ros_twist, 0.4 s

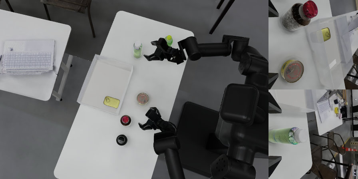R 531 -307 169, 86 -13 -50, -16 -99 -1, 88. L 426 74 97, 71 -22 -67, -31 -95 -2, 106. Camera 410 282 1540, 8 -23 -97, -94 -33 0

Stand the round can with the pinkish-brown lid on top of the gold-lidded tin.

right_twist: {linear: {x: -0.002, y: -0.003, z: 0.000}, angular: {x: -0.01, y: 0.00, z: -0.01}}
right_gripper: {position: 0.088}
left_twist: {linear: {x: -0.009, y: -0.127, z: -0.023}, angular: {x: 0.05, y: 0.14, z: -0.26}}
left_gripper: {position: 0.106}
